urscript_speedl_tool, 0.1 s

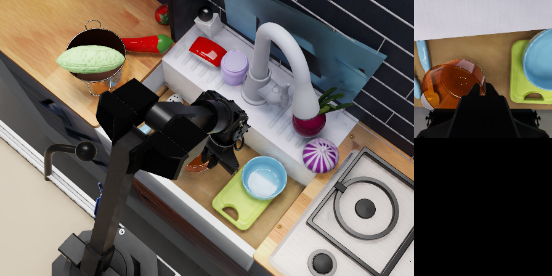R 7 894 295, -18 98 -8, 70 7 -71, 7. Camera 861, 0 94 35, 100 0 0

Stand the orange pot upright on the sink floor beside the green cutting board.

speedl(in_tool([0.007, 0.003, 0.020, 0.01, 0.01, 0.03]), a=5)
rq_move(255)
